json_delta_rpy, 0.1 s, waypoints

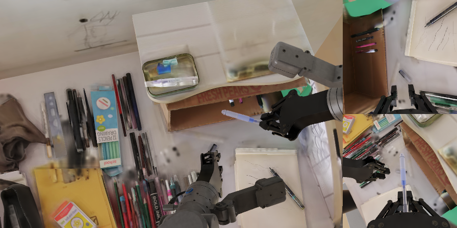R 378 -109 190, 10 61 -79, 92 -37 -17, 7. L 334 -27 84, 56 -31 -77, -82 -11 -56, 21. Camera 150 80 905, 34 -3 -94, -8 -100 0

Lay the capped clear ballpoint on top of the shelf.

{"right": {"position": {"x": 47.3, "y": -8.5, "z": 47.5}, "rotation": {"roll": -2.4, "pitch": -4.0, "yaw": 3.6}, "grip": 0.00}, "left": {"position": {"x": 13.2, "y": -1.5, "z": -6.1}, "rotation": {"roll": -7.5, "pitch": 8.1, "yaw": 10.4}, "grip": 0.28}}
